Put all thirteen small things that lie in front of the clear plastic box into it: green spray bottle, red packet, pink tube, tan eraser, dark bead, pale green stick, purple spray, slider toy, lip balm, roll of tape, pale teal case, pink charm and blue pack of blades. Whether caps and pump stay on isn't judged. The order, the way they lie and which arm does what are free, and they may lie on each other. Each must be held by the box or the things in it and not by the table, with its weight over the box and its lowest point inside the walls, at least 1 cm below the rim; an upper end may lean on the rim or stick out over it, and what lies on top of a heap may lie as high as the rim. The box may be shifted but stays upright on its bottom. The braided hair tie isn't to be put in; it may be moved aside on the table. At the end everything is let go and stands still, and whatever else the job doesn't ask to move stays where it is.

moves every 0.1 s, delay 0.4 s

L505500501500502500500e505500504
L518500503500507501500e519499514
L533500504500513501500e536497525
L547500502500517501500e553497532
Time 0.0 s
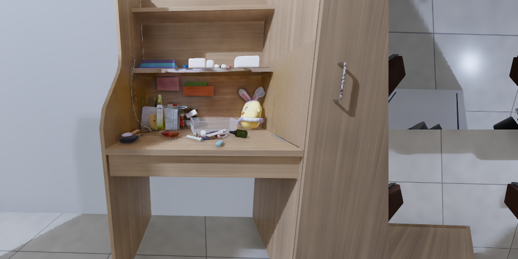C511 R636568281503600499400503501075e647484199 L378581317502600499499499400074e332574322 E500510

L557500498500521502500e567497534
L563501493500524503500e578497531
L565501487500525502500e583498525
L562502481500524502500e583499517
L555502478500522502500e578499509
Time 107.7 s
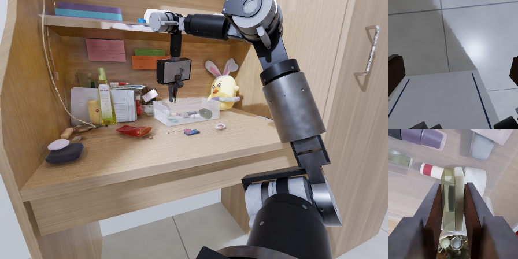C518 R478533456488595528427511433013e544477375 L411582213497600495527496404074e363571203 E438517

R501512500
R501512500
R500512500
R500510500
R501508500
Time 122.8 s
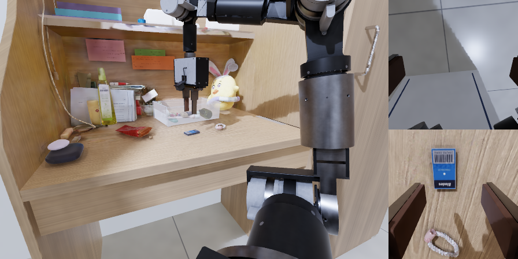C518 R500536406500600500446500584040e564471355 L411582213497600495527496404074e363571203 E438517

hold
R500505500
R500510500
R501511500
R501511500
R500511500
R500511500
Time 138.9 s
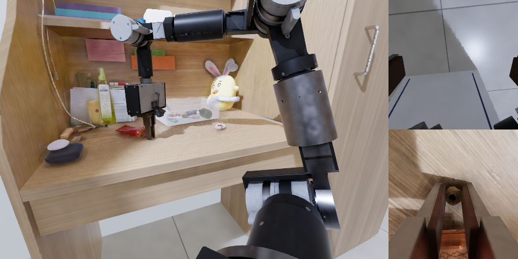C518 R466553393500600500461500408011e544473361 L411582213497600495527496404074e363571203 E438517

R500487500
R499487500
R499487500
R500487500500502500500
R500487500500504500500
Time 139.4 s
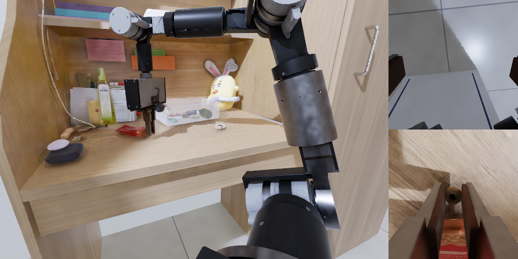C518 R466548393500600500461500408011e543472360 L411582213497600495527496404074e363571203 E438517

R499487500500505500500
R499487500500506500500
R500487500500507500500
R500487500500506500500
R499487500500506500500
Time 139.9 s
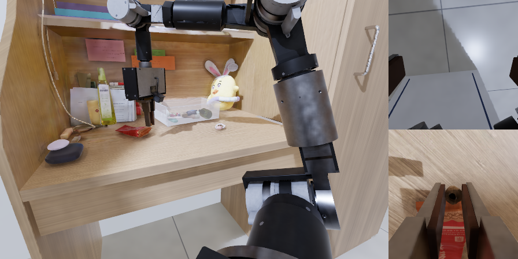C518 R466540393500600500456500410011e543472359 L411582213497600495527496404074e363571203 E438517

R499487500500506500500
R500487500500506500500
R500487500500507500500
R499487500500506500500
R499487500500506500500
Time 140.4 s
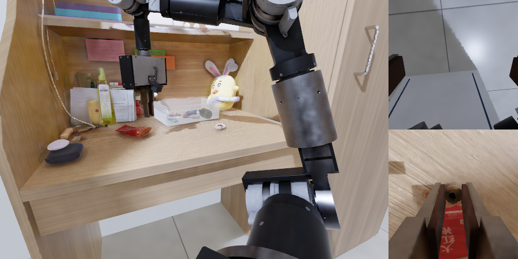C518 R466533393500600500446500416011e540472358 L411582213497600495527496404074e363571203 E438517

R500487500501506500500
R500487500501506500500
R499493500500504500500
hold
hold
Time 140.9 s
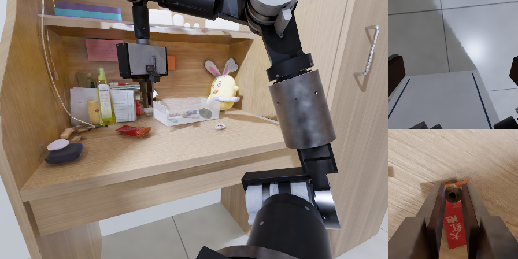C518 R466526393500600500436500423011e538472356 L411582213497600495527496404074e363571203 E438517

hold
R500501510501502502500e503500503
R501505537504506506500e508501510
R505508569508511509500e513502519
R513510593511514510500e516504525
R523513606513515509500e518505527
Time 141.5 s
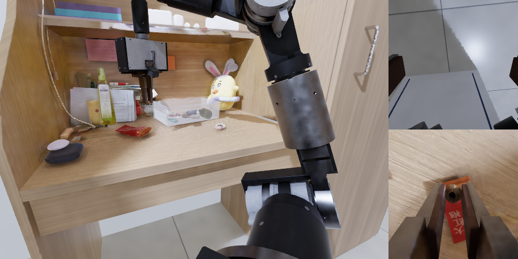C518 R465524395499600501433500426011e538472358 L411582213497600495527496404074e363571203 E438517

R533514607514514508500e519506527
R538513595513512506500e519506524
R536511573510509503500e515506519
R523508543506505501500e509504511
R509503514e503501504
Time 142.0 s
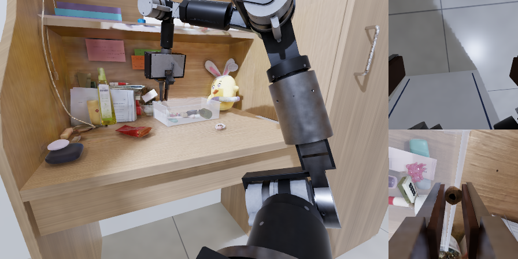C518 R476530446484595527416502445011e546474367 L411582213497600495527496404074e363571203 E438517

R502501501
hold
hold
hold
R500505501
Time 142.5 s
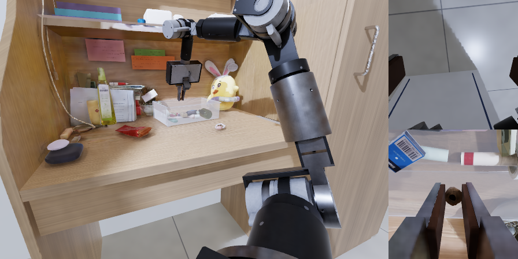C518 R486533466485591538412505453011e551476374 L411582213497600495527496404074e363571203 E438517

R500510501
R500512500
R500512499
R501512500
R501512500
R500512500
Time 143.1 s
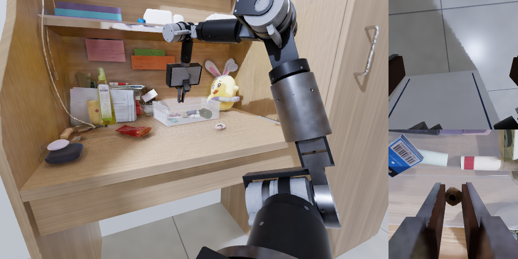C518 R486537466485591538412505453011e552476374 L411582213497600495527496404074e363571203 E438517

R500512500
R501512500
R501512500
R500510500
R500507500
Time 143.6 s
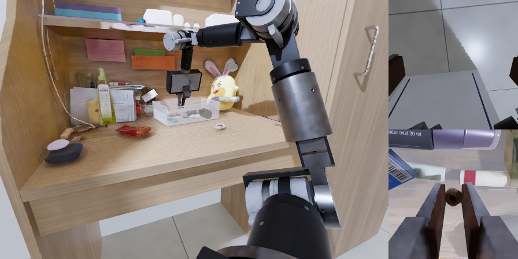C518 R486543466485591538412505453011e553476374 L411582213497600495527496404074e363571203 E438517

R501504500500500500514
R501501500500500500509
hold
hold
hold
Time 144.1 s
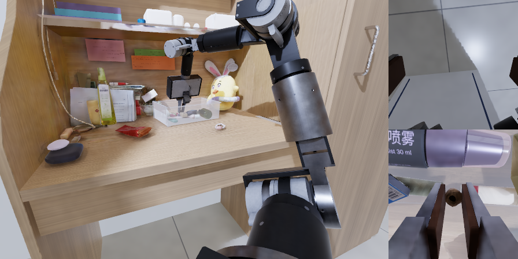C518 R486548466485591538412505453019e553476374 L411582213497600495527496404074e363571203 E438517

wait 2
R500495500
R500489500
R499487500
R499487500500498500500
R499488500501497499511
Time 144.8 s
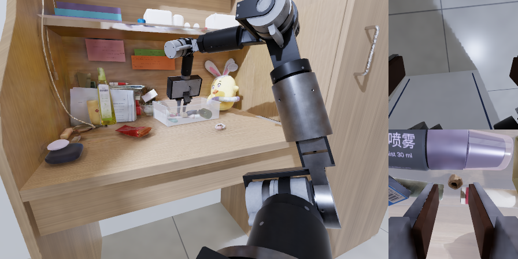C518 R487547466485591538412505453021e553476374 L411582213497600495527496404074e363571203 E438517

R499488500501496499511
R499487499501496498512
R500488500501497498509
R499488500500496499511
R499488500500496499509
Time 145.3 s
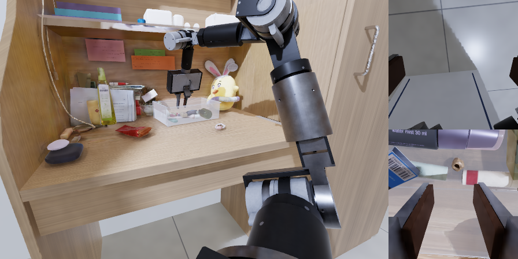C518 R487540466485591538414506450032e553476374 L411582213497600495527496404074e363571203 E438517

R499488500501496499511
R500488500501496498509
R500487500501496498511
R499488500501496499509
R499488500501496499511
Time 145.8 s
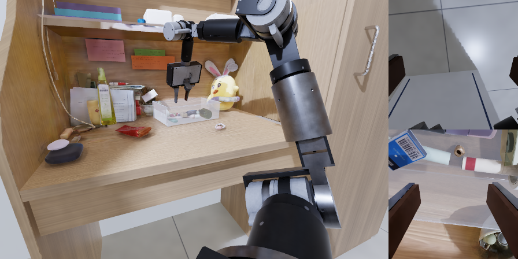C518 R487533466485591538418509444054e552476375 L411582213497600495527496404074e363571203 E438517

R499488500501496498509
R499493500
hold
hold
hold
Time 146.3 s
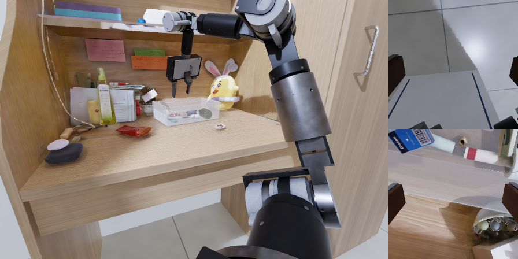C518 R487526466485591538422513438073e551477375 L411582213497600495527496404074e363571203 E438517

R488501488498498499500e493501500
R458503455492493497500e475502498
R431507417486487493500e455504494
R423513393483483489500e443507490
R434516387483481488500e442511488
R453514402485483489500e452511489
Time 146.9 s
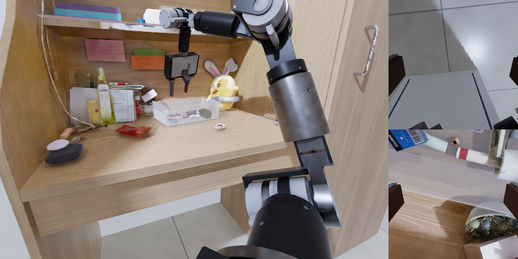C518 R478526457485594531426511434073e544478374 L411582213497600495527496404074e363571203 E438517

R475509439490490492500e468509493
R491504478496496497500e487504497
R498501497
hold
hold
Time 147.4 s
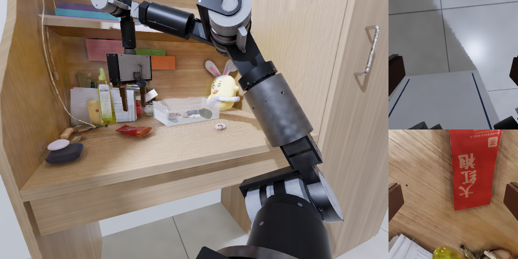C518 R447533407500600500450500413073e522481371 L411582212497600495527496404074e363571203 E438517

hold
R500506500
R500511500
R501512500
R502513501
R502513501
R502512501
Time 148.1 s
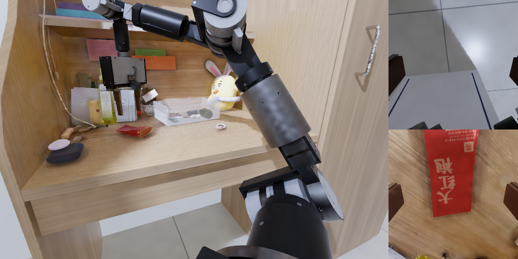C518 R447535406500600500451500413073e520482371 L411582213497600495527496404074e363571203 E438517

R501512500
R501513500
R501513500
R501513500
R501513500
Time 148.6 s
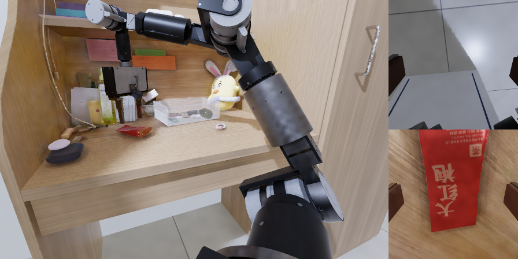C518 R447543406500600500451500413073e523481372 L411582213497600495527496404074e363571203 E438517

R501512500
R500510500
R500508501
R501506501
R501504500
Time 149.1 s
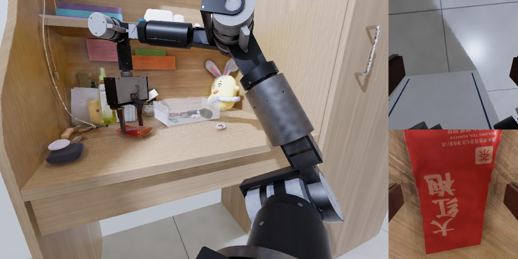C518 R447550406500600500451500413073e524481372 L411582213497600495527496404074e363571203 E438517

R500502500500501500494
R500500500500501500494
R500500500500500500488
R500500500500500500488
R500500500500500500488
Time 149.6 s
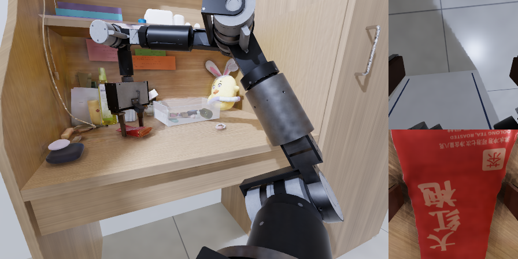C518 R448553406500600500450500413071e525481373 L411582213497600495527496404074e363571203 E438517

R500500500500500500488
R500500500500500500488
R500500500500500500488
R500500500500500500488
R500500500500500500494
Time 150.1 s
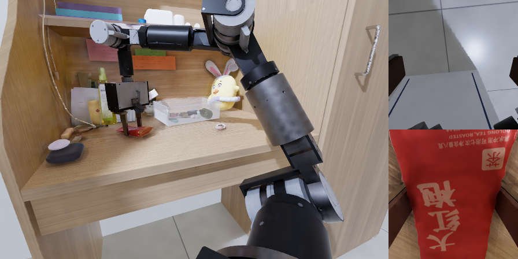C518 R448553406500600500450500413052e525481373 L411582213497600495527496404074e363571203 E438517

R500500500500500500494
R500495500500500500494
R500489500500500500504
R500488500
R500488500
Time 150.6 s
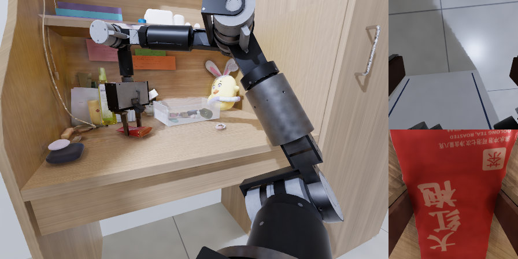C518 R448553406500600500450500413051e525481373 L411582213497600495527496404074e363571203 E438517

R499488500
R499488500
R499488500500498500500
R499488499500495500500
R500488499500493500500
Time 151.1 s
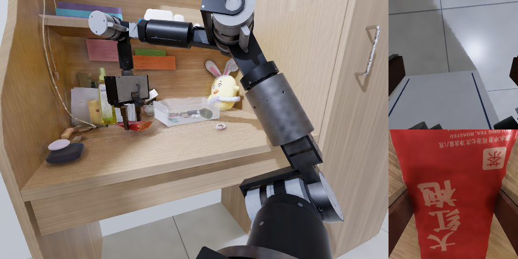C518 R448546407500600500450500413051e524481372 L411582213497600495527496404074e363571203 E438517

R500488500500491500500
R499488500500491500500
R499488500500491500500
R499488500500491501500
R499488500500491501500
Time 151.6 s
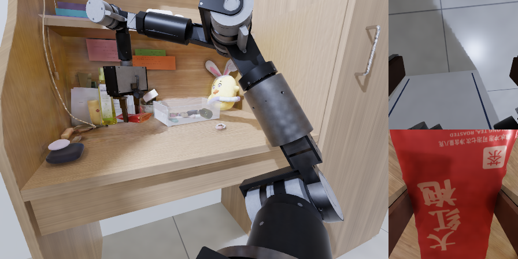C518 R448539406500600500460500408051e522481372 L411582213497600495527496404074e363571203 E438517

R500488500500490500500
R499488500500491500500
R499488500500491500500
R499489500500490500500
R499494500500495500500
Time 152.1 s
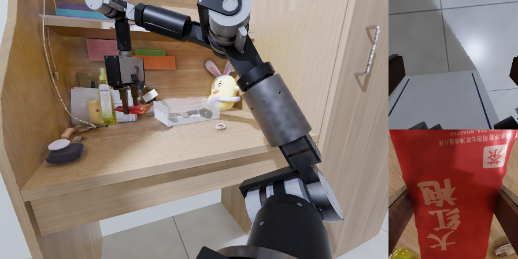C518 R448532406500600500477500403051e520482372 L411582213497600495527496404074e363571203 E438517

hold
hold
hold
R501500504501499501500e503499500
R505499514503498502500e509496501
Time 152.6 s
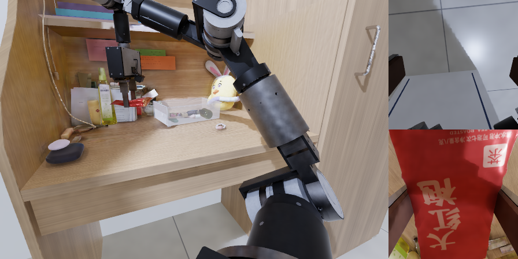C518 R448528406500600500489500401051e519483372 L411582213497600495527496404074e363571203 E438517

R512497528505495503500e515494502
R518496541507493504500e521493503
R525496551508492504500e527492504
R533495557510491504500e531491504
R539495560511491503500e534491502
R545496560510491502500e533493502
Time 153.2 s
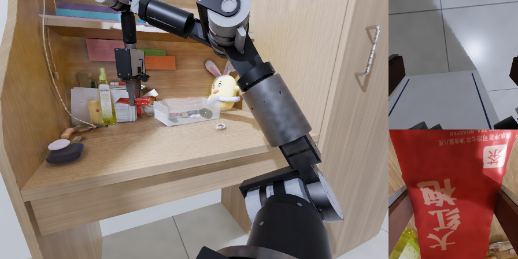C518 R452527418495600507496507400051e525481372 L411582213497600495527496404074e363571203 E438517

R547498556510492501500e532494502
R547499550509493500500e529495501
R543500541507494499500e524497500
R533501530506496499500e519498500
R520500516503498500500e512499500
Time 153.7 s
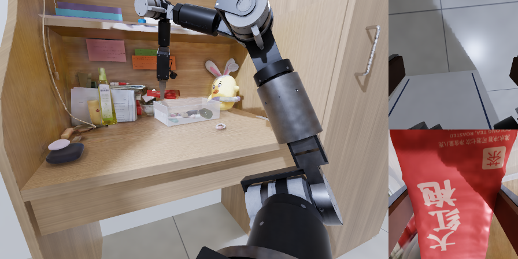C518 R474525450487596526514527405051e540477374 L411582213497600495527496404074e363571203 E438517

R508500505e504499500
hold
R500500500500500500504
hold
hold
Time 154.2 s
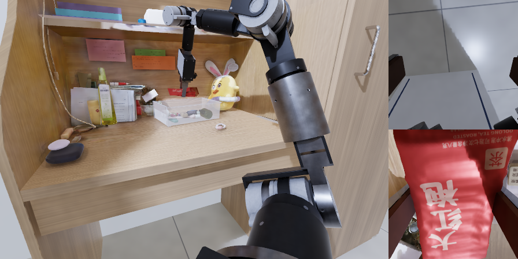C518 R489525463486593533520535409049e549476374 L411582213497600495527496404074e363571203 E438517

R500505500
R500511500
R501512500
R501512500
R500512500
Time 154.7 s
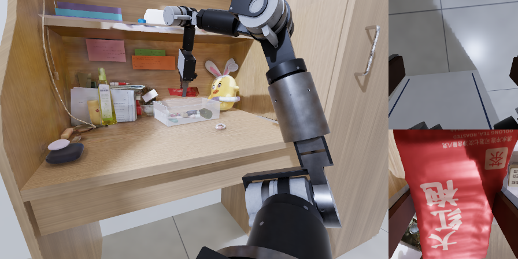C518 R489526463486593533521535409049e550476373 L411582213497600495527496404074e363571203 E438517

R500512500
R501512500
R501512500
R500512500
R500512500
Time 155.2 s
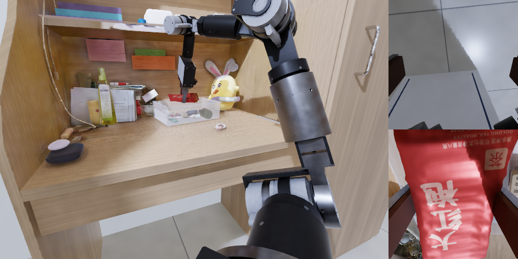C518 R489533463486593533521535409049e551476373 L411582213497600495527496404074e363571203 E438517

R501509499
R501507499
R500504500500500500514
R500501500500500500511
hold
